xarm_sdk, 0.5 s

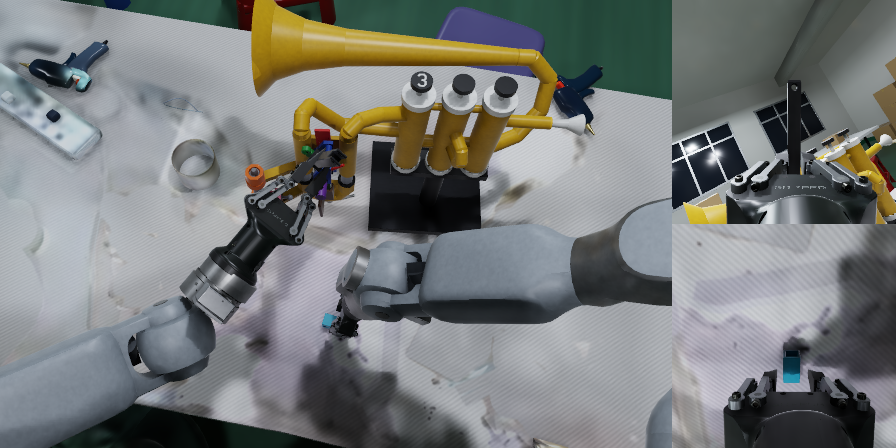R 364 115 39, 2 25 -97, -100 9 1, 37. L 475 154 398, 85 -47 25, -32 -83 -46, 15. Camera 95 58 1046, 41 9 -91, 21 -98 0
right.set_servo_cartesian([364.2, 114.6, 39.2, 179.6, 14.6, -95.4])
right.set_gripper_position(307)
left.set_servo_cartesian([474.7, 154.3, 398.0, -61.8, -58.2, -143.3])
left.set_gripper_position(123)

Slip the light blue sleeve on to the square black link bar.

right.set_servo_cartesian([365.3, 119.9, 21.8, 179.7, 14.7, -95.5])
right.set_gripper_position(315)
left.set_servo_cartesian([474.6, 154.2, 397.8, -61.8, -58.2, -143.3])
left.set_gripper_position(0)
